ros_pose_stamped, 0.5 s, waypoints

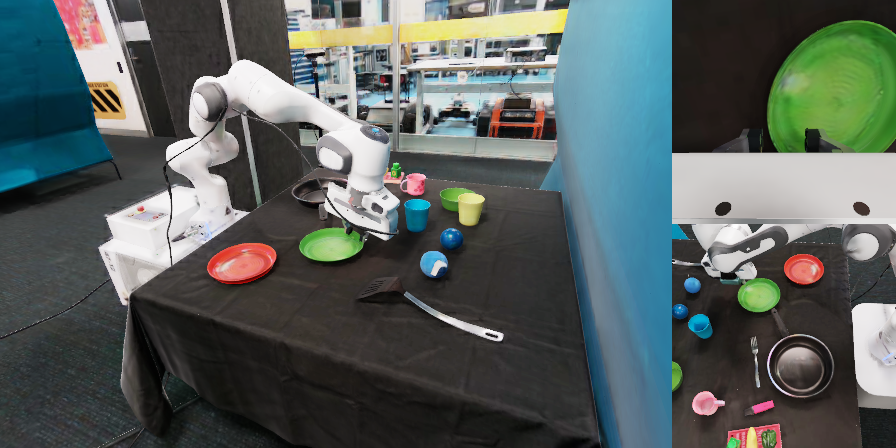R 650 -155 77, -22 4 -98, -96 17 22, 34. Camera 1001 -917 548, -42 78 -46, 90 44 -7
pose: {position: {x: 0.6504, y: -0.1548, z: 0.0773}, orientation: {x: 0.638, y: -0.762, z: -0.087, w: 0.069}}
gripper: {position: 0.0335}

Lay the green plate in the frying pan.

pose: {position: {x: 0.6536, y: -0.1577, z: 0.0340}, orientation: {x: 0.639, y: -0.761, z: -0.086, w: 0.071}}
gripper: {position: 0.0323}
